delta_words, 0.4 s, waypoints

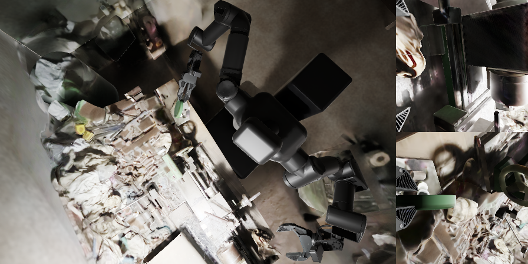R -101 1206 346, -32 48 -82, -92 -38 13, 21. L 362 1062 -371, -77 58 -26, -33 -2 94, 108. Camera 1292, 0 99 13, 100 0 0

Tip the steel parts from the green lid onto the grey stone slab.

R right 11 down 3 near 3 tipaway 1 cw 1 tipleft 9 close 21
